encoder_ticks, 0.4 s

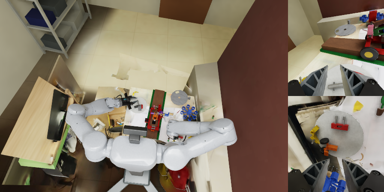R joints 25 -28 -69 -136 -49 8 69, 265 -311 105, 29 -36 -89, 19 93 -31, 22. L joints 24 -44 22 -78 -56 -23 -10, 489 57 87, 47 -80 -38, -88 -42 -22, 22. Camera -155 -47 1355, 48 3 -88, 10 -99 2
2332,1724,1258,501,1487,2134,2832,22,2320,1549,2304,1160,1407,1781,1929,22

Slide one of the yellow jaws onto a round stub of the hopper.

2329,1754,1185,493,1376,2183,2843,21,2327,1545,2304,1161,1413,1797,1980,21
